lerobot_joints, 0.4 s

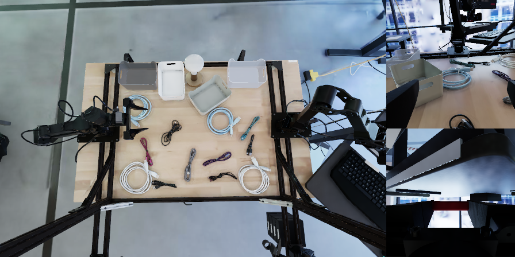R joints 155 75 39 9 -22 -10, -118 -835 187, -5 -91 -41, 100 -5 1, 50. L joints 11 1 0 0 9 5, 17 216 186, 2 -100 -3, -100 -2 -9, 80. Camera -164 16 924, 18 -1 -98, -2 -100 0
{"right_j1.pos": 154.8, "right_j2.pos": 75.3, "right_j3.pos": 39.4, "right_j4.pos": 9.1, "right_j5.pos": -21.8, "right_j6.pos": -9.9, "right_grip.pos": 62, "left_j1.pos": 11.4, "left_j2.pos": 1.0, "left_j3.pos": 0.4, "left_j4.pos": -0.1, "left_j5.pos": 9.1, "left_j6.pos": 5.3, "left_grip.pos": 100}

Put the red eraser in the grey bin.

{"right_j1.pos": 154.2, "right_j2.pos": 72.8, "right_j3.pos": 38.6, "right_j4.pos": 7.4, "right_j5.pos": -21.8, "right_j6.pos": -9.9, "right_grip.pos": 11, "left_j1.pos": 11.4, "left_j2.pos": 1.0, "left_j3.pos": 0.4, "left_j4.pos": -0.1, "left_j5.pos": 9.1, "left_j6.pos": 5.3, "left_grip.pos": 100}
